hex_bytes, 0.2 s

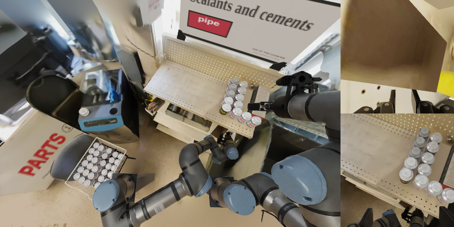R 368 466 239, 1 88 47, 100 0 0, 88. L 516 1146 293, 26 71 66, 26 -71 66, 25. Camera 874, -1 91 41, 100 1 0

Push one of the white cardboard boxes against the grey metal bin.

8008008008008008000008E38598637FB8017EEB77
